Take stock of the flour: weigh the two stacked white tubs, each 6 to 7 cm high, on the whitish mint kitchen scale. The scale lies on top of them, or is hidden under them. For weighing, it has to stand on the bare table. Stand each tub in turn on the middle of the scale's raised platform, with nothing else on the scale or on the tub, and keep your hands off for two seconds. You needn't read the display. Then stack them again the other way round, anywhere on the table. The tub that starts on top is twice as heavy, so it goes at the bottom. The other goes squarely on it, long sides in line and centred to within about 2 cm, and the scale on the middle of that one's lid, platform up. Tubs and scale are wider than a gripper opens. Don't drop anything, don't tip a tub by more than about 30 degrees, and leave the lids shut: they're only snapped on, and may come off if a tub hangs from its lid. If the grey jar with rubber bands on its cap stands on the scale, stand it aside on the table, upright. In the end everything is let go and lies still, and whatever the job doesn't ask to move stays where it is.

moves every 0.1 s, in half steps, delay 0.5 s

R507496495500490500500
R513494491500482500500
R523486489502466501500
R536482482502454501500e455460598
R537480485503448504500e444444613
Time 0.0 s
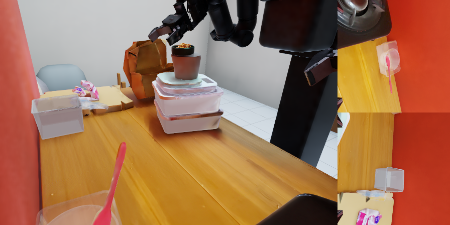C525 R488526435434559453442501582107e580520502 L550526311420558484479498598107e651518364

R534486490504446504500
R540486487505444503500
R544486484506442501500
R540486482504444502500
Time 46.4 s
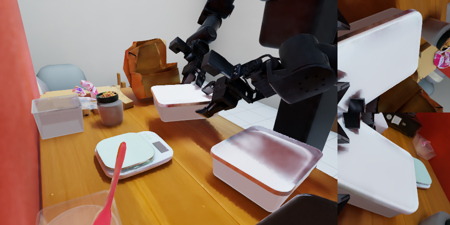C525 R521564429479555419441559555075e565491540 L526565406446555563529442576076e632522355

R507490490 L503488517
R507490490 L503488517
R507490490 L503488517
R500472482 L496470512506500501500
R495452475498496499500 L491450504
R481426462497492501500 L479422494505498503500
R474408453495490502500 L471406486504496504500
R463398444494488504500 L462396477505494507500
R462396438496488504500 L460396473506494505500
R450404430496486504500 L451402464506492505500e438502494
R445412423494484504500 L446412455505490507500e437494479
R438446413494482504500e425554422 L444452447506492505495
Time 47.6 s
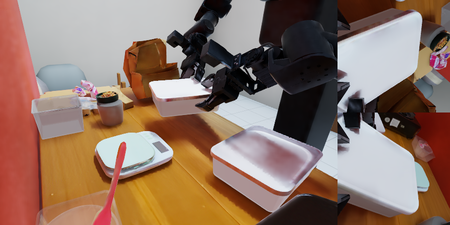C525 R517554425482556419441559554075e559491540 L524555402445556561525441577076e629522356

R430474407493482505500e428560403 L438480440505490503505
R431498405492484503500 L443510440504490502500
R435512407493486501500 L443524444504490504500e490478444
R445532414494486499500 L451544451504492502500e496478446
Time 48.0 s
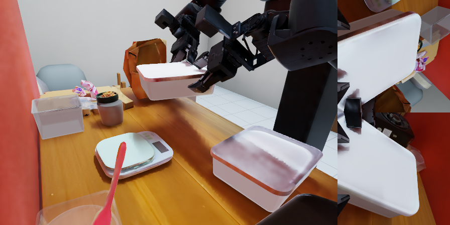C525 R508539414488557418437559550076e546495533 L515538392439556557520442579077e619523356

R449540419494484499500 L455554455503494499500
R454546426496486498500 L457558461503492499500
R456546427496488500500 L458556463504492502500
R463546432496488500500 L462554468504494502500
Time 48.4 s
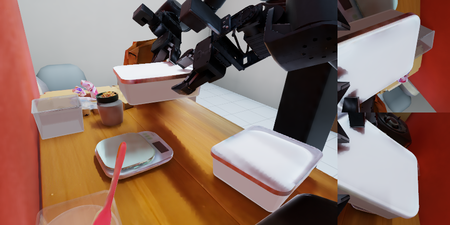C525 R493542399495556417431558543076e533503516 L502540377433554551513441580075e612520350

R467544436498490499500 L466552470502496501500
R474538449498492499500 L472546479502496501500
R482532460496494500500 L479540487
R493526474 L488530501
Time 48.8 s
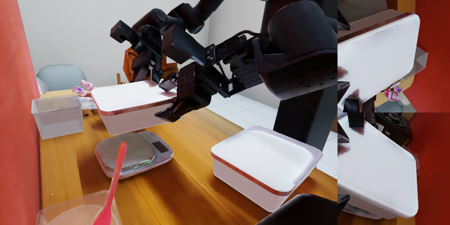C525 R481556385503555416428559536076e523506497 L492555364429554545506440580075e609517344

R503520486 L493522505
R505506489 L495508511
R505498489 L496500512
R503500499 L504500502
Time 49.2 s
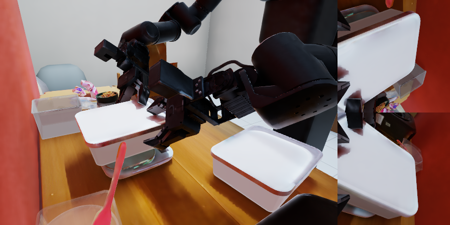C525 R475565378506555416426559533075e519506487 L488565358428554543503441580074e606517343

R496500509 L508502493
R493498519 L516498486
R489494526 L521496481
R493484532 L529486479500498500514
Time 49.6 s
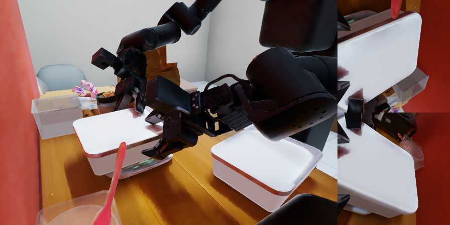C525 R475568378506554416426559532075e519506484 L488568357428554543503440580074e605516343

R499476538 L532476480
R508458538 L536456491500500500496
R519440534e514500547 L537438503500500500488
R519444525e515502537 L530442504499500502490
